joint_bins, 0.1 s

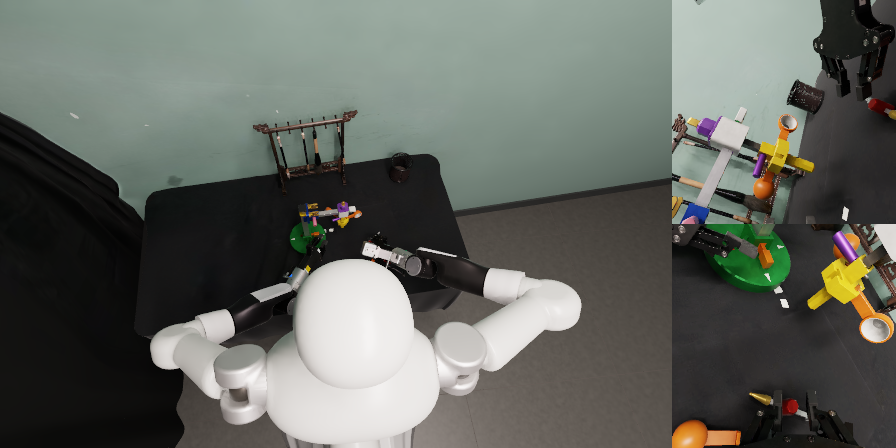R joints 66 65 -103 -113 37 17 -9, 438 -127 78, 62 50 -60, 78 -40 48, 22. L joints -39 45 91 -97 8 14 38, 455 46 106, 83 -56 -7, -28 -30 -91, 31. Camera -40 21 1267, 43 -2 -90, -10 -99 -2

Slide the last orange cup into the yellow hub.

133 129 130 127 111 135 152 81 132 125 123 131 115 115 128 111
